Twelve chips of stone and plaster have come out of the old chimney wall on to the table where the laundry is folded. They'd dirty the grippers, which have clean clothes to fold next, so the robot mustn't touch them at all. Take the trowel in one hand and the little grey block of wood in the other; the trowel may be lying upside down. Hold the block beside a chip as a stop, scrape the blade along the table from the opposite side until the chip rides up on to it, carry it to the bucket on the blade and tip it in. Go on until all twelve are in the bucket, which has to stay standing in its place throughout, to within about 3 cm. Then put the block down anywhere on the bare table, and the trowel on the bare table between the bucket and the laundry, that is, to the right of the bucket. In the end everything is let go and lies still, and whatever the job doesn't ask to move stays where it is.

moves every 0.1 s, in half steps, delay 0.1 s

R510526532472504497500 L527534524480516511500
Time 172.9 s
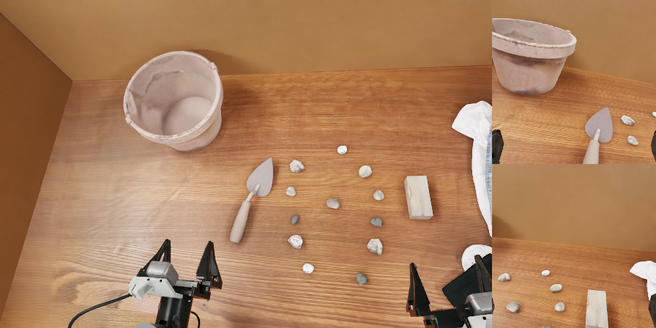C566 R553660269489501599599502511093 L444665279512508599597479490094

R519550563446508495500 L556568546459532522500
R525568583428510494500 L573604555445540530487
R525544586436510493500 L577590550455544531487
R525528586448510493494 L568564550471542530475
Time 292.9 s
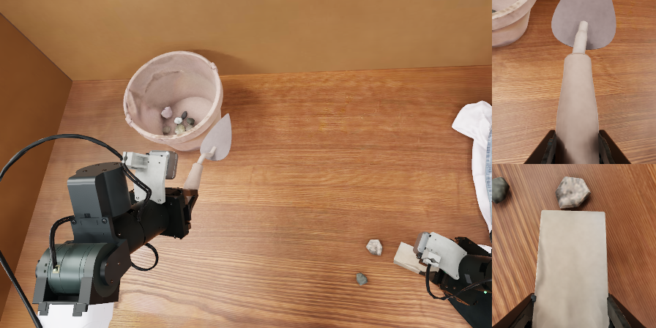C566 R556698271455586524549501587038 L456645294528576558595485474027

L593622454495514531490
L594618455497514528490
L593614457499512527490
L587612451500512528490
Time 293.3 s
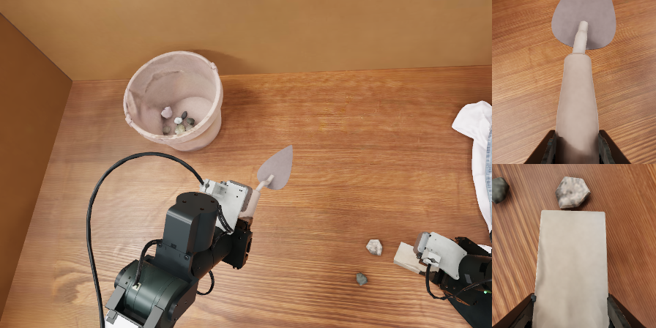C566 R556698271455586524549501587038 L477660285531578554589495455027

L584618448502512530490
L577628439502514533490
L573630434503514534490
L555622442505510532490
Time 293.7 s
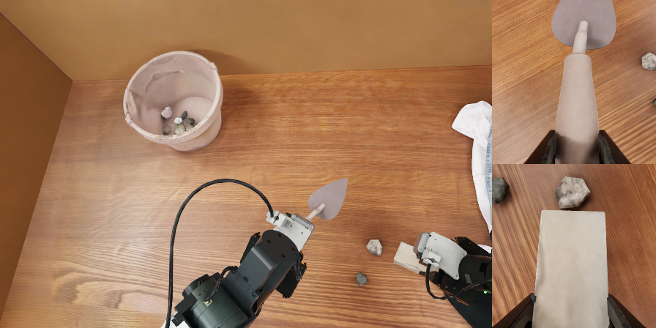C566 R556698271455586524549501587038 L497674274534580550580504440027

L539614452506504528490
L511604469506496523490
L493598479504490518490
L476576490504488516490
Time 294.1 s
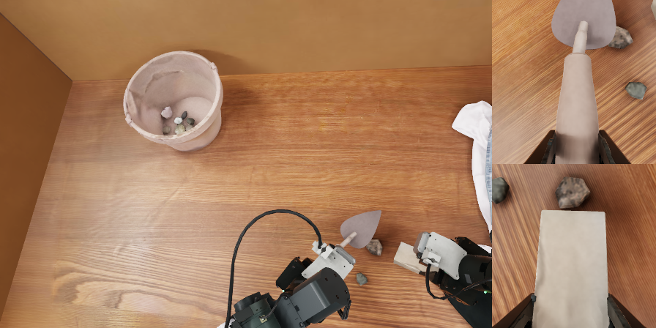C566 R556698271455586524549501587038 L507687267533581549574510434027

L469554495504488516490
L470538499504488516490
L473532499504490513490
L475534500504490513490
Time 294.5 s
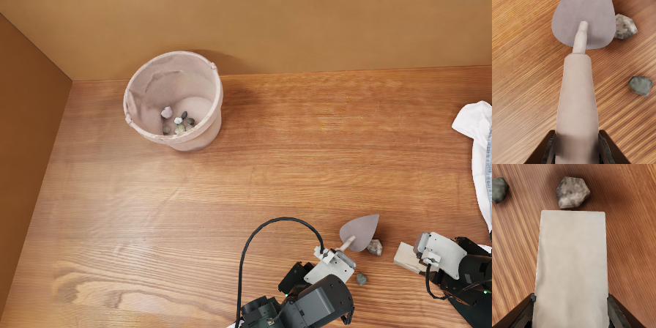C566 R556698271455586524549501587038 L507690267532581550575511435027

L473532499503490514490
L476528499502492513490
L482516502503494508490
L487510502501496504490
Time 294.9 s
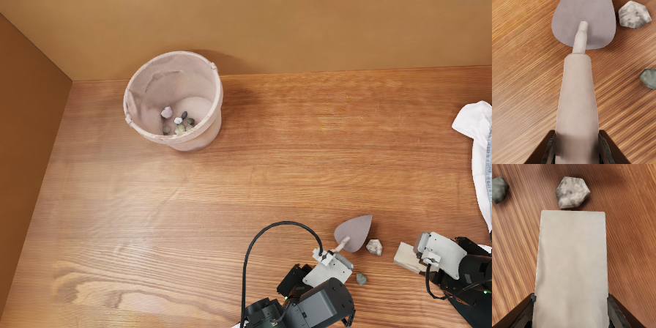C566 R556698271455586524549501587038 L504693267526582551577515437027

L494506500
hold
hold
hold
